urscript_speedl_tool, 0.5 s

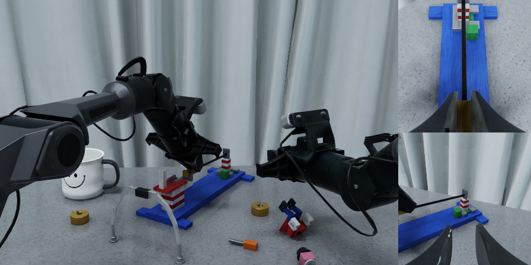R 143 240 724, -38 12 92, 92 -3 39, 20. L -8 290 812, 34 77 54, 85 0 -53, 12. Camera 369, 0 27 96, 100 0 0

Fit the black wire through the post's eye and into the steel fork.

speedl(in_tool([0.000, 0.000, 0.000, 0.00, 0.00, 0.00]), a=5) # right
rq_move(207) # right
speedl(in_tool([-0.006, -0.001, 0.007, 0.00, 0.05, 0.00]), a=5) # left
rq_move(255) # left
